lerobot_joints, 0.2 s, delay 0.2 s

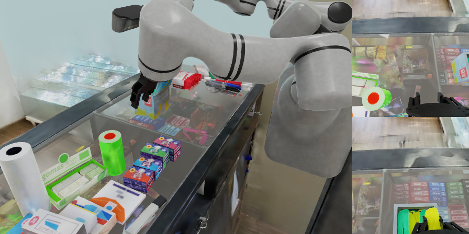R joints 102 88 -121 -51 -112 -94 238, 484 -20 123, 40 -1 -91, -1 -100 0, 23. L joints -71 -61 103 101 98 108 -243, 396 186 144, 38 -1 -92, -2 -100 0, 41. Camera 9 683 463, 42 -75 -51, -87 -49 0
{"right_j1.pos": 101.7, "right_j2.pos": 88.1, "right_j3.pos": -120.8, "right_j4.pos": -51.3, "right_j5.pos": -112.0, "right_j6.pos": -94.2, "right_j7.pos": 237.8, "right_grip.pos": 38, "left_j1.pos": -71.1, "left_j2.pos": -61.3, "left_j3.pos": 102.8, "left_j4.pos": 100.7, "left_j5.pos": 97.8, "left_j6.pos": 107.6, "left_j7.pos": -242.5, "left_grip.pos": 67}

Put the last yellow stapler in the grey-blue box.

{"right_j1.pos": 103.9, "right_j2.pos": 92.1, "right_j3.pos": -122.0, "right_j4.pos": -48.5, "right_j5.pos": -113.8, "right_j6.pos": -91.8, "right_j7.pos": 239.8, "right_grip.pos": 20, "left_j1.pos": -71.1, "left_j2.pos": -61.3, "left_j3.pos": 102.8, "left_j4.pos": 100.7, "left_j5.pos": 97.8, "left_j6.pos": 107.6, "left_j7.pos": -242.5, "left_grip.pos": 67}
